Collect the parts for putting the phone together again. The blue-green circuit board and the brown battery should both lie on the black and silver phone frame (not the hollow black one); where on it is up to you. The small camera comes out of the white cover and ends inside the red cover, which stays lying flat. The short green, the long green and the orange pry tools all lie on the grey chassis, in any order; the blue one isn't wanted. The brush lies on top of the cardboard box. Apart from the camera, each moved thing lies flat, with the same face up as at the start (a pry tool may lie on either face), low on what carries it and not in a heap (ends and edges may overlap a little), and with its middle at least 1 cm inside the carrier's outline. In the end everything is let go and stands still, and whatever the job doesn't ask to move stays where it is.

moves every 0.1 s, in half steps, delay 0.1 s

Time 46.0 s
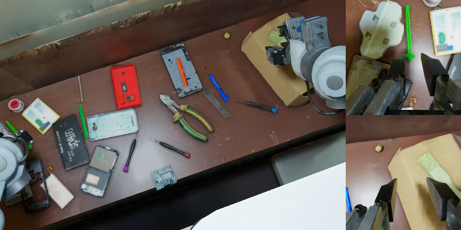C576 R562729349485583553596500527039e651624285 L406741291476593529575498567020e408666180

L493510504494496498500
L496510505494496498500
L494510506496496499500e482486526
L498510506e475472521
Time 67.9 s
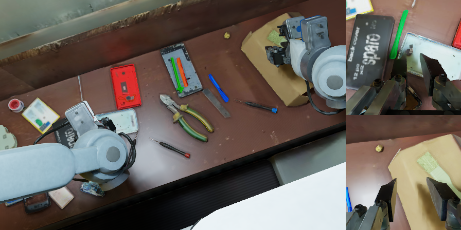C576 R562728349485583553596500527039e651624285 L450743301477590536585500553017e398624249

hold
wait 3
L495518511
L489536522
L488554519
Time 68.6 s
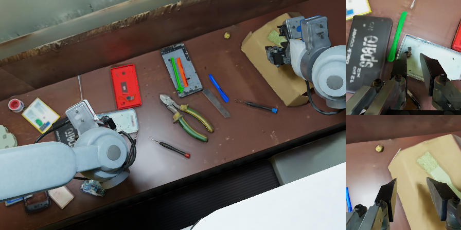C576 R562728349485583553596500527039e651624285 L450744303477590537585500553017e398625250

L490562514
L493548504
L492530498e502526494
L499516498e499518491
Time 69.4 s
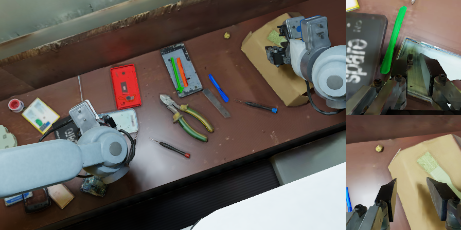C576 R562728349485583553596500527039e651624285 L449756306477590537585500553017e400633251

L499504498498502499490
L497504495498500501493
L495504494
L499504496
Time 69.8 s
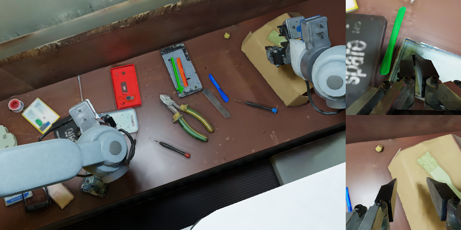C576 R562728349485583553596500527039e651624285 L449756306477590537585500553005e400633251

L499504496
L499502496
L499486496
L499468496
L501442502
L506426508
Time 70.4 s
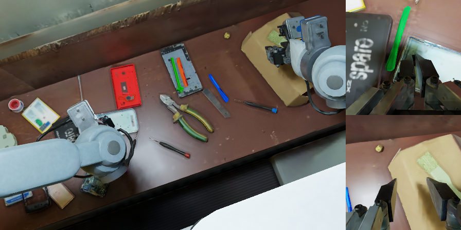C576 R562728349485583553596500527039e651624285 L448753304476591535585502553005e399631250

L507448511e486484477
L508476509e492500485
L505494504
L505494506
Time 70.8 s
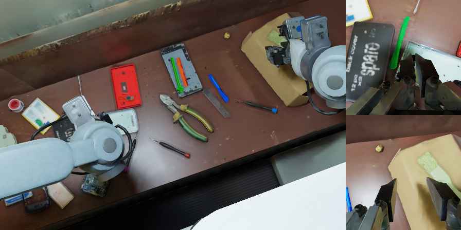C576 R562728349485583553596500527039e651624285 L448746305477591535585501553005e397628247

L504494507
L504494507
L503496505
L501496502
hold
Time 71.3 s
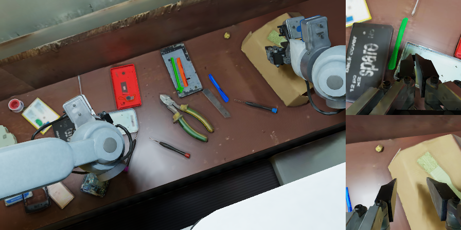C576 R562728349485583553596500527039e651624285 L448745305477590536585501553005e398628248

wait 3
L518502524500502500500
L536504547500504500500
L546504562502506499500
L543506559500506500500
L543506559e531530537
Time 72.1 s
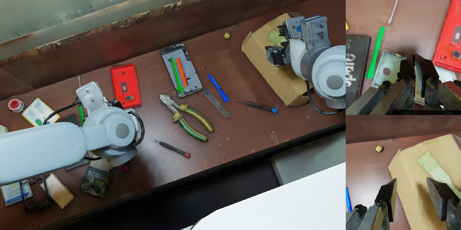C576 R562728349485583553596500527039e651624285 L456746314479590537587500549005e402630255

L526504539e519526520
L528506540501502498500
L534508546500506500500
L540506554
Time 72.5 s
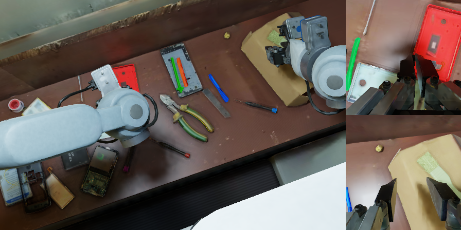C576 R562728349485583553596500527039e651624285 L463746323480590537588501547005e407633261

L528506540500502500500
L516518524e516526509
L509528513e512530502
L506534506
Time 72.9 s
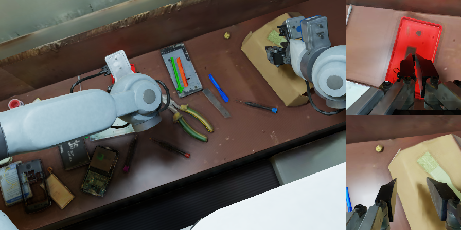C576 R562728349485583553596500527039e651624285 L468747331480590539589500545005e412636266

L506524508
L504520507
L505516506
L503516503
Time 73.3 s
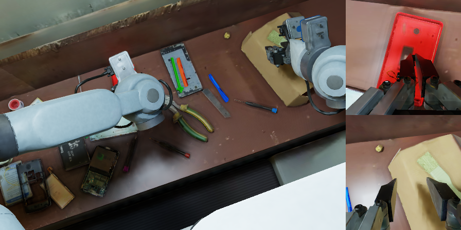C576 R562728349485583553596500527039e651624285 L469753332480590538589500545005e414640267

L503516503500502500500
L503516503
L501514502
L500510500500500500509
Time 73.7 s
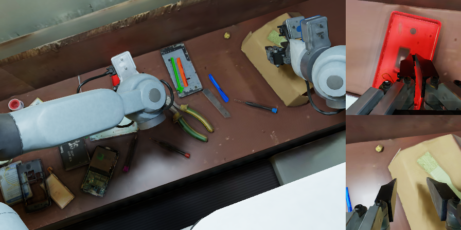C576 R562728349485583553596500527039e651624285 L470755333481590539589500545005e415641268

L501506498500500500509
L501506498500500500507
L501504498
L499504498
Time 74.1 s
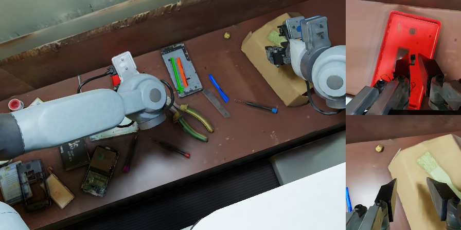C576 R562728349485583553596500527039e651624285 L470755334481590539590500545013e415642268

L499504498
hold
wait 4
L498476499
L499454498
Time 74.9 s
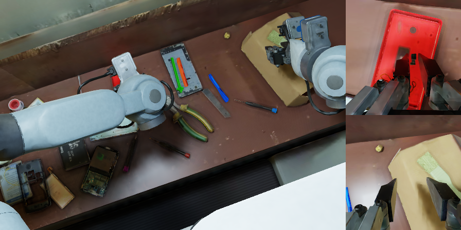C576 R562728349485583553596500527039e651624285 L470755333480590539590500545013e415641267

L477438485500506500500
L457436468501510498500
L441460459500510500506e434472428
L447484454500512500506e444488424
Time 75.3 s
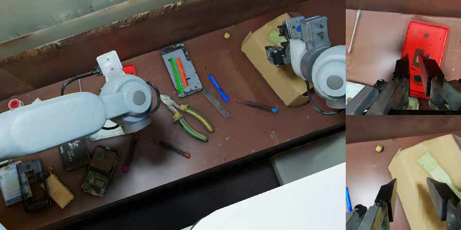C576 R562728349485583553596500527039e651624285 L462745329482590540591501541014e407634261

L457498457499510498500
L452498458498510499500
L451496462500510500500
L455496463500508500500
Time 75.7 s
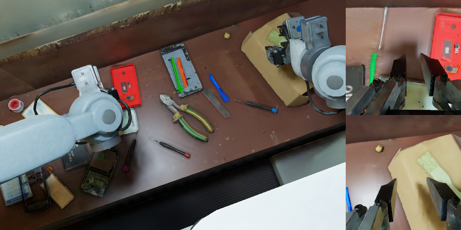C576 R562728349485583553596500527039e651624285 L452744321485590541594500534018e398631248

L472498475498506499500e479496454
L479496481498506499500e483500459
L482496484
L482496484500504500500
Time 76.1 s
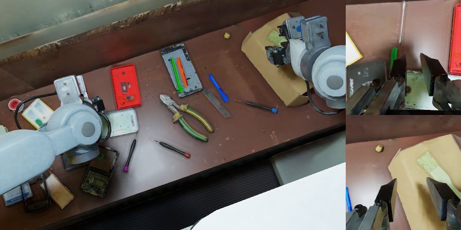C576 R562728349485583553596500527039e651624285 L445744316487590541595501530018e393629238

L487498488
L486498490500504500500
L490498491
L490498491
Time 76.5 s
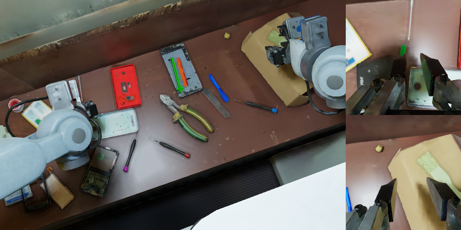C576 R562728349485583553596500527039e651624285 L442744314488590541596501528018e392628234

L492498491
L490498493500504500500
L494498494
L497496497
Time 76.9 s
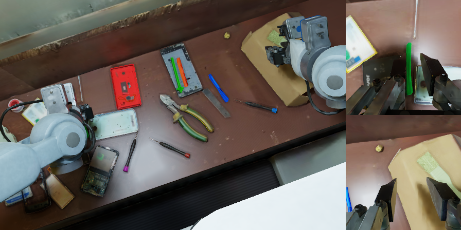C576 R562728349485583553596500527039e651624285 L440744312488590541597501526018e391627231

L502496499
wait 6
L499520504
L496542507
L494560505
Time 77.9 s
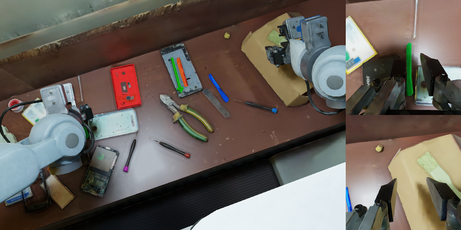C576 R562728349485583553596500527039e651624285 L440745313489590542597500525018e391628232

L493564502
L496548501e506532506
L494532498e505524497
L498516501
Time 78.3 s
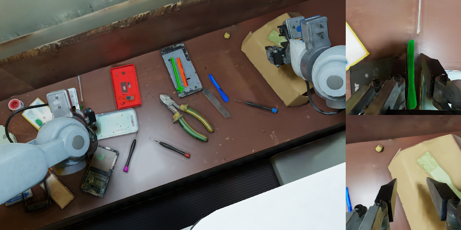C576 R562728349485583553596500527039e651624285 L439755313489590541597501525018e393633235

L499508502
L501504502
L500504500
L500504500500500500488
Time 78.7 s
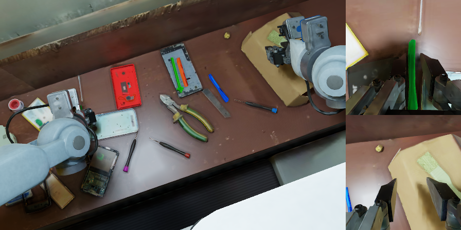C576 R562728349485583553596500527039e651624285 L439757313488590541597501526018e393634235

L500504500500500500488
L498504499500498500493
hold
hold
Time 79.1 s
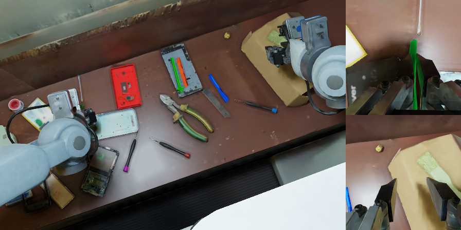C576 R562728349485583553596500527039e651624285 L439757314489590542597500526007e393634235

hold
L498484499
L498468499
L501442502
L505428506
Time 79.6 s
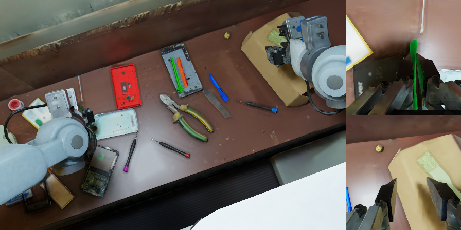C576 R562728349485583553596500527039e651624285 L438753313488591540596501526007e392633233

L506450506
L506478506e496500486
L504496501e499506491
L501496502
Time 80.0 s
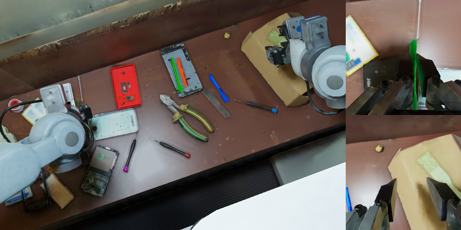C576 R562728349485583553596500527039e651624285 L439746313488590541597501526007e391630230

L503496503
L501496502
L501498502
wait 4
L526500512
L551500524
L568500531
